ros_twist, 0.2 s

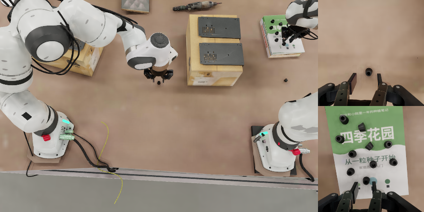R 502 -610 94, -1 0 -100, 2 -100 0, 32. L 264 41 42, 0 0 -100, 2 -100 0, 45. Camera -278 22 1205, 33 1 -94, 5 -100 1

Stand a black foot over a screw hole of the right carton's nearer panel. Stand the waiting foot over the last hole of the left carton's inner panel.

right_twist: {linear: {x: 0.000, y: 0.000, z: 0.000}, angular: {x: 0.00, y: 0.00, z: 0.00}}
right_gripper: {position: 0.033}
left_twist: {linear: {x: 0.000, y: -0.001, z: -0.006}, angular: {x: 0.00, y: 0.00, z: 0.00}}
left_gripper: {position: 0.044}
